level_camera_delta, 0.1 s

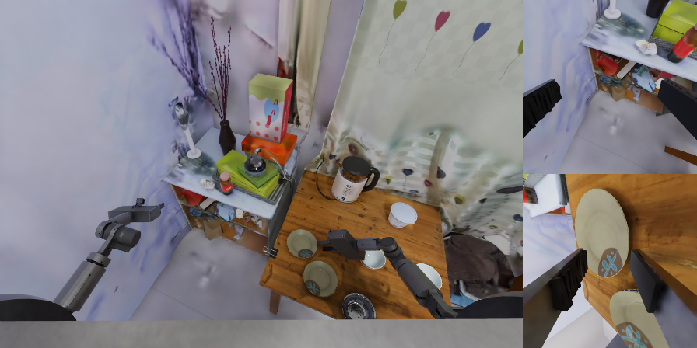R 276 1030 453, -64 71 29, 65 71 -29, 40. L -515 866 578, 2 66 75, 100 -3 -1, 96. Base. Camera 1104, -1 75 66, 100 1 0

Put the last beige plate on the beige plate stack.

R500503500500500500501
